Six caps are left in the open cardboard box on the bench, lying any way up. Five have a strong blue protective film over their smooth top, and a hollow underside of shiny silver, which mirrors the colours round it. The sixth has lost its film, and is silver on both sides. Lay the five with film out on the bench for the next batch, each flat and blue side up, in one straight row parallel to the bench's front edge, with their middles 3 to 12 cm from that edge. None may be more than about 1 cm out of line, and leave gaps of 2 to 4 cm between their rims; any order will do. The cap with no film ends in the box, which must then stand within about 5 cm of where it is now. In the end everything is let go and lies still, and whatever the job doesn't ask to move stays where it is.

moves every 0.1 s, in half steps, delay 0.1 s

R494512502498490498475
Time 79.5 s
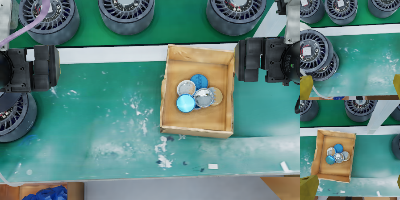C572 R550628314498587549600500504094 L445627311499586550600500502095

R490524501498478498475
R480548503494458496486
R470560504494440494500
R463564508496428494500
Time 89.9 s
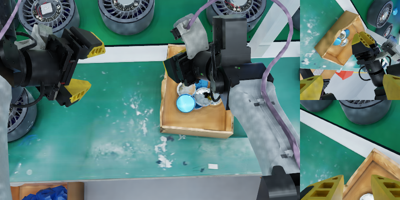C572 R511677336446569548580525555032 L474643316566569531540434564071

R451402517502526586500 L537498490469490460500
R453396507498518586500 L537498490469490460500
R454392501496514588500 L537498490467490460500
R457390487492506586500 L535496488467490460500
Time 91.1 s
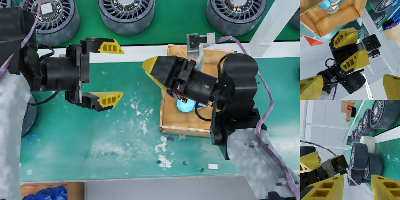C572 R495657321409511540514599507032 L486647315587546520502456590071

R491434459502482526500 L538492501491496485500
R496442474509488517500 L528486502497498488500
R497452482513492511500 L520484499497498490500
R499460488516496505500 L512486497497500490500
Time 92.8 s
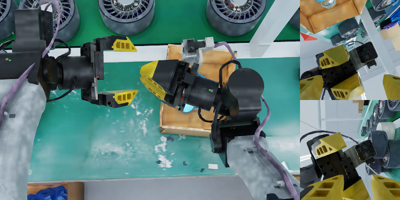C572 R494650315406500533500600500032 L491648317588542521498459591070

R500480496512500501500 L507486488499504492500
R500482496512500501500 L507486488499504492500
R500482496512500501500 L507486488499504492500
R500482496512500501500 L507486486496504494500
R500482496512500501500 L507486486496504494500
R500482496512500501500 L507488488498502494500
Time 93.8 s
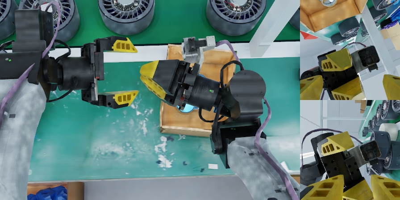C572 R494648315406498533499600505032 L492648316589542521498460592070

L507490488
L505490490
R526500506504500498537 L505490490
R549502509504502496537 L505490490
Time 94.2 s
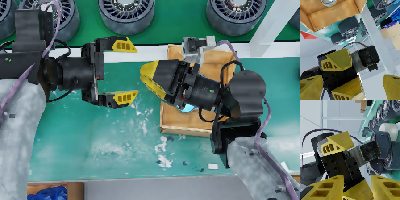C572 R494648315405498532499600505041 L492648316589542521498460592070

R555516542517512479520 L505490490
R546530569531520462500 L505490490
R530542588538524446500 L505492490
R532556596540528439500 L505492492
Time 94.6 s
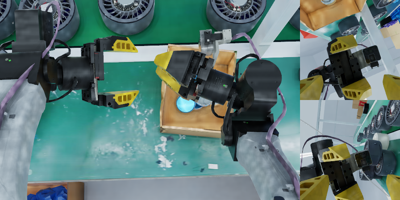C572 R501648321408502538509598516068 L492647316589540520497460591070

R536580587533526432500 L502496494
R541592573525520425500 L502500496
R542592555523512419500 L502502496
R545588545522506415500 L502502496
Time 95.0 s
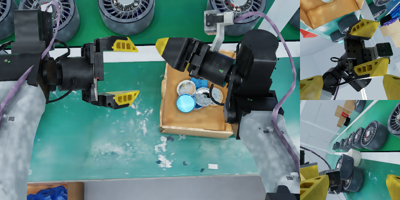C572 R505655333416520551540586533068 L492646315590540520497459591070

R548590527516496413500 L502502496
R549590515512488413500 L502502496
R548584497506478414500 L502502496
R549582483502470416500 L502502496
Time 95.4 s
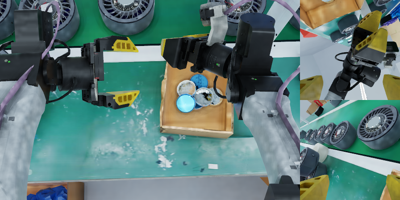C572 R511664339429544555569558543068 L492646315590540520497459591070

R548576469497462420500
R549574461495458422500
R549566451491452425500
R552558443489448427500
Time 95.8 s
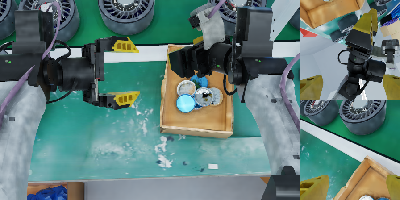C572 R517671337442566547577527558068 L492646315590540520497460592070

R550546435484442435500
R549538427480436439500
R547532421476434444500
R548528417472434446500
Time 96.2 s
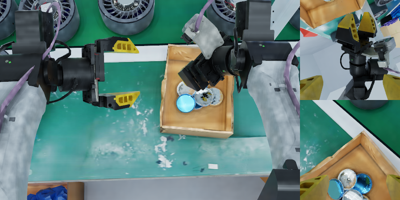C572 R523675332456583534564503577068 L492647315590540520497460592070

R543526419471440452500
R539522424473448458500
R530520438474460470500
R521516449477470478500
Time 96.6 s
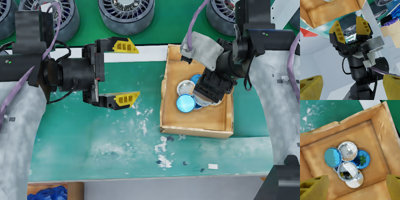C572 R530677325469593519542495591068 L492647315590540520497460592070

R512512463481480487500
R506508470482488493500
R502506474484494495500
R499506478484496497500
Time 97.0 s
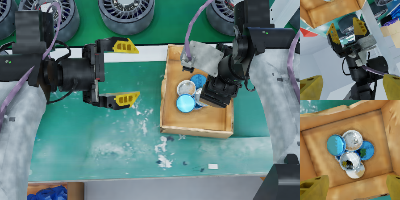C572 R532678322475596514533495594068 L492647315590540520497460592070

R499506480484498499500
R499506480484498499500
R499506480486498499500
R499506480486498499500
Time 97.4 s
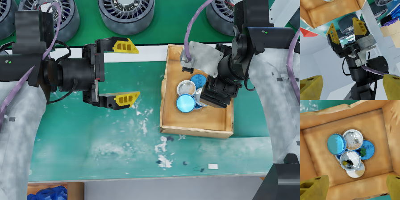C572 R532678322475596514532495595068 L492647315590540520497460592070

R499506480486498499500
R499506480486500499500
R499506480486500499500
R499506480486500499500
R497506480486500501500
R497506480486500501500
R497504482486498501500
R497504484488498501500
R497504484488500501500
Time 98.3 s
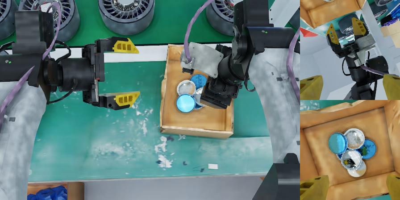C572 R532678322475596512532496595068 L492647315590540520497460592070

R497504486488500499500
R497504486490500499500
R499504486490500499500
R499504486490500501500
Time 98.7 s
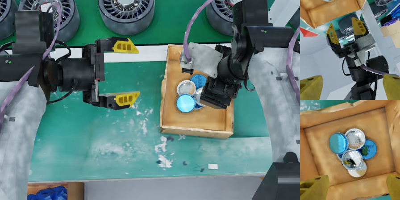C572 R532678321476596512531496595068 L492647315590540520497460592070

R499504486490500501500
R499504486490500501500
R499504486490500501500
R499504486490500501500
R499502488490500501500
R499502492492500501500
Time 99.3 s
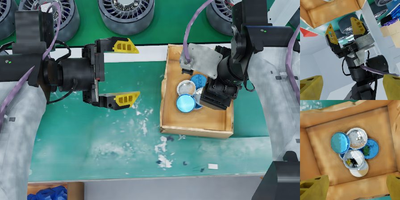C572 R532678320476596510531498595068 L492647315590540520497460592070

R498500496
R500500496
hold
hold
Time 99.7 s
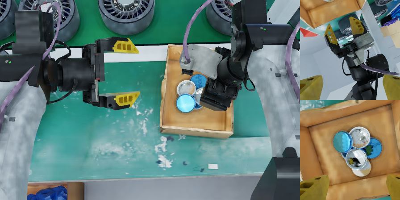C572 R532678320476597508531500595068 L492647315590540520497460592070

hold
R502518496497500490500
R506538496493500478500
R508574495492502473500
R513608493492502473500
R514612493495504480500
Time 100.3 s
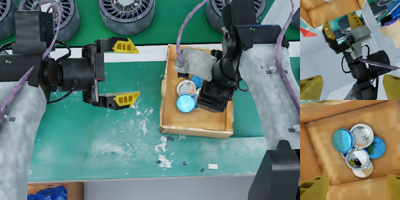C572 R531684319482598504529502596068 L492647315590540520497460592070

R514596503501506486500
R509562515509504491500
R505542518510504495500
R503526514508502497500
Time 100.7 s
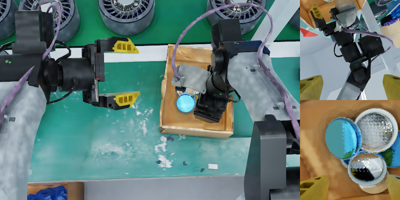C572 R533698317488599500530503595068 L492647315590540520497460592070

R502518506504502496500
R502512500
R502512496
R500512494
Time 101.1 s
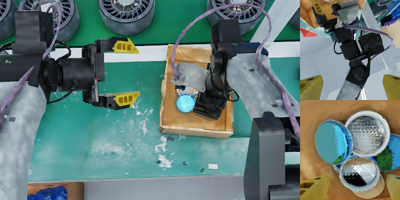C572 R533699319489599503531500595068 L492647315590540520497460592070

R500512494
R500510494
R503512492
R503510492
R503510492
R503510492
R503510492
R503510492
R502510494
R500506496
hold
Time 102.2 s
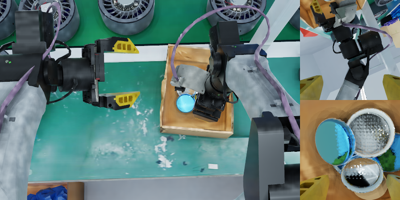C572 R533700318490599503531501595068 L492647315590540520497460592070

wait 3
R500502502 L498500500
R498502506 L496500500
R497502508 L492498499500502502500
R497500510 L488498501
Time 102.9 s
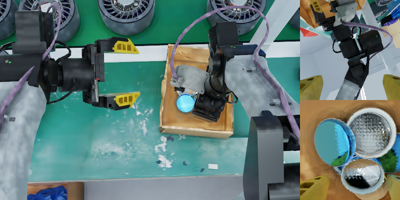C572 R533701318490599502531501595068 L493647315590540519497461592070

R499498512502500500463 L488494501
R499496512502500500463 L484494507
R499496508502500500480 L483494509
R499494508502500500488 L483494511502502500500
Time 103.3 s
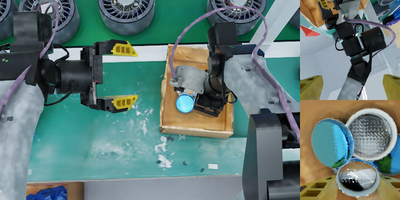C572 R533701319490600502531501595045 L492646313590540518499461592070

R499494508502500500488 L483494509
R499496508502500500488 L483492509
R499484508 L484494507
R499472508 L484492507502502500500
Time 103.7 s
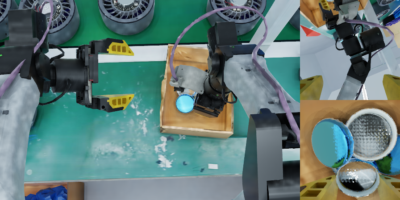C572 R533701319490600502531501595045 L490646313590541518500461592070

R499428508 L484492507
R499386508 L484492507
R493354514506508506490 L484492505500504500500
R487342511507516513490 L484492505
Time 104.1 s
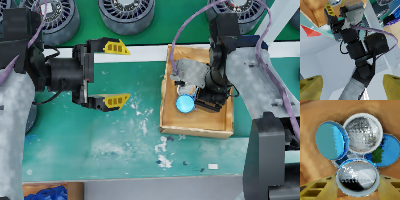C572 R533693321490599503532500595045 L488645313590541517500461592070

R473386516508532525490 L489496507
R459434519508544537490 L498498504
R450474529509554545490 L502500506
R445484544515558549490 L501500508
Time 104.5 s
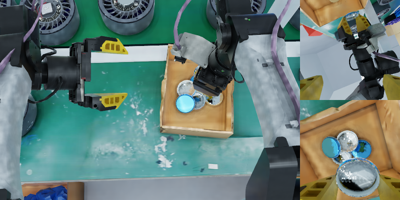C572 R529678325483598511545498589045 L487644313590541516502461592070

R442480556520560555490 L501502508
R441470566524560560490 L503502508
R439454572526556564490 L505504508
R439444574526554568490 L506504506
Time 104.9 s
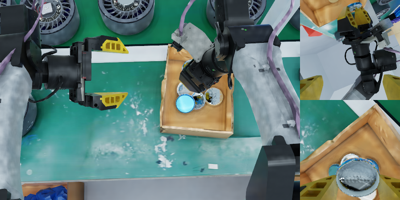C572 R522681330467592520568508573045 L488644314590541516502460592070

R439436570521550572490 L506506506
R440430564519546575490 L506504506
R440420558515540577490 L506504504
R443412550513536581490 L506504504
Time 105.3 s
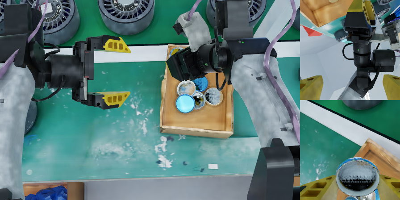C572 R514679336449579534580528554045 L489645314590541516502460592070

R445404542511530583490 L506504504
R446398532508526585490 L506502504
R451390521504518584490 L506500504
R453384511502512584490 L506500504
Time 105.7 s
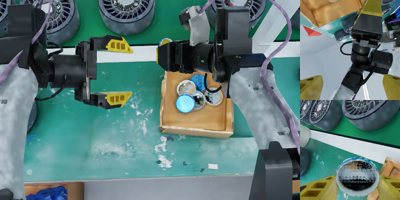C572 R506675339432559542573558537045 L490645315590541516502461592070

R456378495498502584490 L506502504
R459378481495496582490 L506502504
R462378461489486577490 L504504504
R468380446487478575490 L504502504
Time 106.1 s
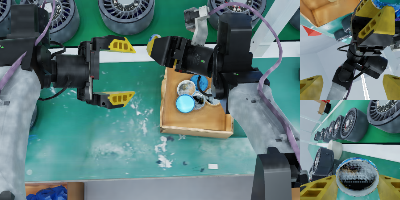C572 R499667336416535542548584524045 L491646315590540516502461592070

R473386426484468567490 L504502504
R478396410482462559490 L506502504
R486406409485460545490 L506504504
R492416413490462535490 L506504504
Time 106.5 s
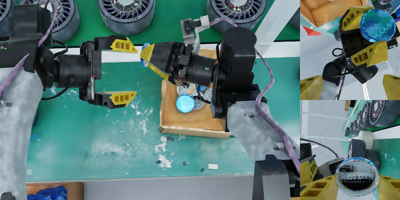C572 R495658326405513528516598509045 L492646315590540515502461592070

R496428434496468526490 L504504504
R499442450503476518490 L502502504
R504452470511486511490 L502502504
R505462482514492505490 L500502504
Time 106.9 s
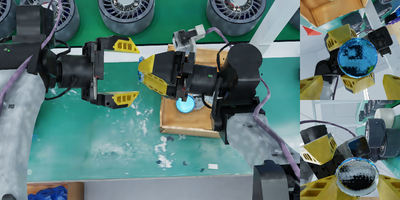C572 R493652316401501514501600500045 L492646315590540515501461592070

R505472492514496503490 L500502504
R506478494514498501490 L500502504
R506478496516498501490 L500502504
R506480498516500501490 L498502504
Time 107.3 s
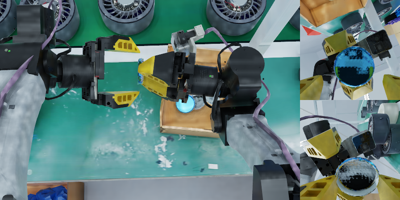C572 R493650315401500512500600499045 L493646315590540516501461592070

R506480498516500501490 L498502504
R506480498516500501490 L498504502
R506482498516500501490 L498502502
R506482500516500501490 L498502502
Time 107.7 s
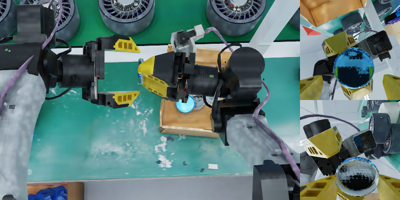C572 R493650315401500511500600499045 L493646315590540516501461592070

R506484500516500501490 L498502504
R506484500514500501490 L498502504
R506486500514502499490 L498502504
R506486500514502499490 L498502504
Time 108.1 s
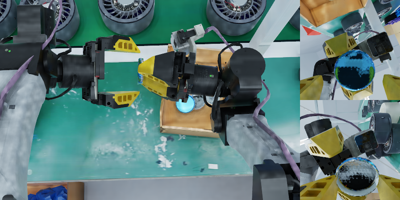C572 R493649315401499511499600500045 L493646315590540516501461592070

R506486500514502499490 L498502504
R506484500514502501490 L498502504
R506480500516502501490
R506480500516502501490
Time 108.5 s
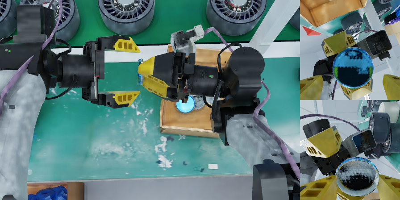C572 R493650315401500511500600499045 L493646315590540516501461592070

R506482500516502501490
R506482500516502501490
R506482500516502501490
R506484500516500499490
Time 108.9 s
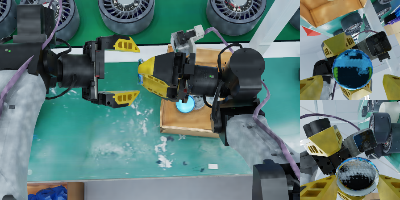C572 R493650315401500511499600499045 L493646315590540516501461592070

R506484500514500499490
R506484500514502499490
R506482502516502501490
R506478502516502501490
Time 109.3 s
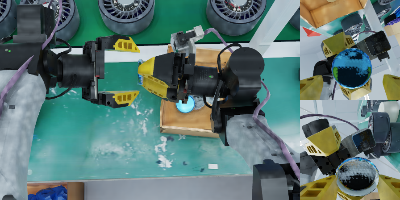C572 R493650315401500511500600498045 L493647315590541516501461592070

R506478502518502501490
R506480502516502501490
R506480500516502501490
R506482502516502501490
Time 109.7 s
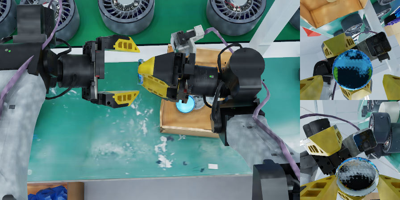C572 R493650315401500511500600499045 L493647315590541516501461592070

R506482500516502499490
R506484500516502499490
R506484500514502499490
R506480500516500501490
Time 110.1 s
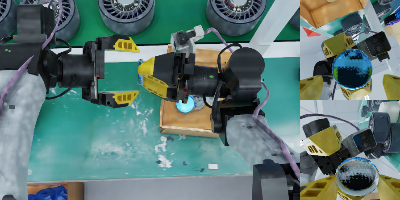C572 R493650315401500511500600499045 L493647315590541516501461592070

R506478500516502501490
R506478502518502501490
R506480502516502501490
R506480500516502501490
